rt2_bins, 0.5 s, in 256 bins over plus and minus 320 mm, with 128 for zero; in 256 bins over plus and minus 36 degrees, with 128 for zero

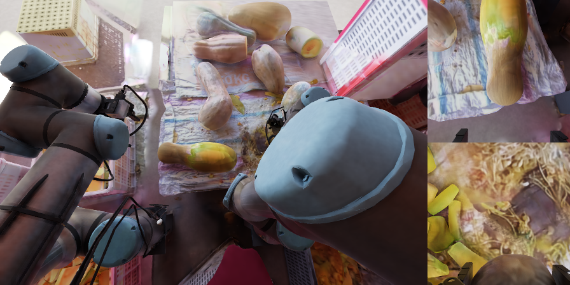R 358 -336 58, 8 -5 -100, 57 82 1, 87. L 315 233 231, -6 -25 -97, -97 23 0, 88. Camera 70 -1 800, 33 -5 -94, -6 -100 3

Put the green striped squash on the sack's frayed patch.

0 128 133 128 128 128 120 118 128 128 128 128 128 128 0
